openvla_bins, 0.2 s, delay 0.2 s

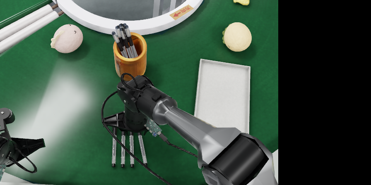R -8 105 859, -2 48 88, -100 3 -4, 40. L -308 152 785, -14 23 96, -95 23 -19, 9. Camera 850, 2 -45 -89

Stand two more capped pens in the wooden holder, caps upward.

129 130 131 128 128 128 126 128 128 128 128 128 128 28
